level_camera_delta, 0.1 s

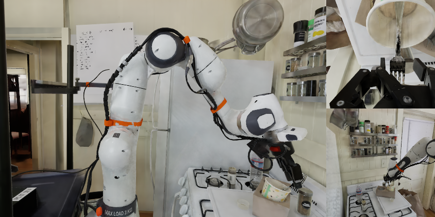R 501 302 623, 39 92 -7, 19 0 98, 51. Camera 479, 0 8 100, 100 -5 0

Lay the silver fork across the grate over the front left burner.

R505508497500500500499
